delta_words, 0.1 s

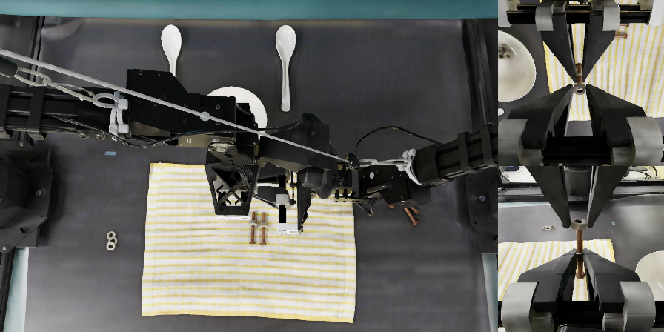R -19 695 165, -99 12 2, 2 1 100, 4. L -21 645 165, 5 100 -1, -1 -1 -100, 12. Camera 797, -1 96 27, 100 1 0

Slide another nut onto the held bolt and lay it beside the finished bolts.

R right 0 tipaway 0 close 4 L left 1 down 9 tipleft 1 close 12
